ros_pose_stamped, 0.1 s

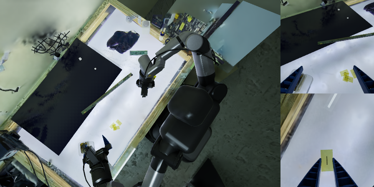R 303 -37 55, -16 25 -95, 85 52 0, 22. L 335 406 249, 73 -32 -60, -41 -91 -1, 101. Camera 225 126 1114, 8 -11 -99, -81 -59 0
right_pose: {position: {x: 0.3031, y: -0.0365, z: 0.0549}, orientation: {x: -0.485, y: -0.861, z: -0.072, w: 0.133}}
right_gripper: {position: 0.0221}
left_pose: {position: {x: 0.3348, y: 0.4059, z: 0.2493}, orientation: {x: 0.875, y: -0.191, z: 0.436, w: 0.088}}
left_gripper: {position: 0.1010}

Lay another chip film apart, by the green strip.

right_pose: {position: {x: 0.3012, y: -0.0043, z: 0.0501}, orientation: {x: -0.532, y: -0.833, z: -0.080, w: 0.128}}
right_gripper: {position: 0.0173}
